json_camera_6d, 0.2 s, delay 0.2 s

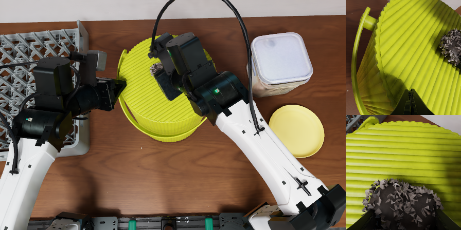R -17 -109 670, -42 -29 86, 79 -59 18, 44. L -126 -76 663, 60 -36 71, 79 14 -60, 0. Camera 885, 0 -32 -95
{"right": {"position": [-0.017, -0.109, 0.670], "rotation": [-0.455, -0.752, -0.477, 0.787, -0.590, 0.180], "gripper": 0.044}, "left": {"position": [-0.126, -0.076, 0.663], "rotation": [-0.113, -0.924, -0.366, 0.790, 0.140, -0.597], "gripper": 0.000}}

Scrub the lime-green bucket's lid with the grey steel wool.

{"right": {"position": [-0.074, -0.106, 0.677], "rotation": [-0.451, -0.771, -0.450, 0.797, -0.574, 0.186], "gripper": 0.038}, "left": {"position": [-0.126, -0.073, 0.670], "rotation": [-0.110, -0.935, -0.338, 0.794, 0.122, -0.595], "gripper": 0.000}}
